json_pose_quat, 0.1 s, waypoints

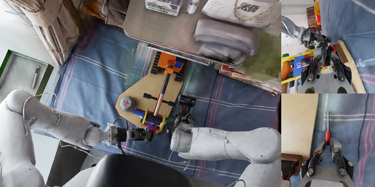R 372 -149 19, 56 4 -83, 7 -100 0, 13. L 238 -31 78, 28 -91 -30, -9 29 -95, 0. Camera 218 8 1192, 16 4 -99, 27 -96 0
{"right": {"position": [0.372, -0.149, 0.019], "rotation": [0.012, -0.956, -0.031, -0.293], "gripper": 0.013}, "left": {"position": [0.238, -0.031, 0.078], "rotation": [0.090, -0.121, 0.799, -0.583], "gripper": 0.000}}

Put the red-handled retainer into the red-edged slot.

{"right": {"position": [0.367, -0.160, 0.042], "rotation": [0.012, -0.955, -0.029, -0.295], "gripper": 0.000}, "left": {"position": [0.237, -0.030, 0.078], "rotation": [0.088, -0.125, 0.800, -0.581]}}
